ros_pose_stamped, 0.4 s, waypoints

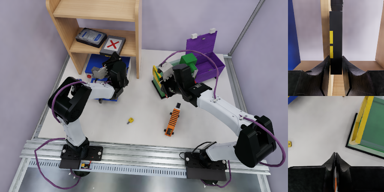R 304 -74 179, 57 55 -61, 70 -71 2, 0. L 463 189 230, 84 53 -2, 2 0 100, 20. Camera -180 0 888, 52 2 -85, 6 -100 2
right_pose: {position: {x: 0.3036, y: -0.0740, z: 0.1793}, orientation: {x: -0.828, y: -0.345, z: -0.412, w: 0.160}}
right_gripper: {position: 0.0000}
left_pose: {position: {x: 0.4634, y: 0.1886, z: 0.2297}, orientation: {x: 0.348, y: 0.623, z: 0.616, w: 0.334}}
left_gripper: {position: 0.0200}

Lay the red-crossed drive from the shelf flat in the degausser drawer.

right_pose: {position: {x: 0.3037, y: -0.0739, z: 0.1794}, orientation: {x: -0.828, y: -0.345, z: -0.413, w: 0.160}}
left_pose: {position: {x: 0.3243, y: 0.2306, z: 0.2479}, orientation: {x: 0.491, y: 0.522, z: 0.522, w: 0.463}}
left_gripper: {position: 0.0000}
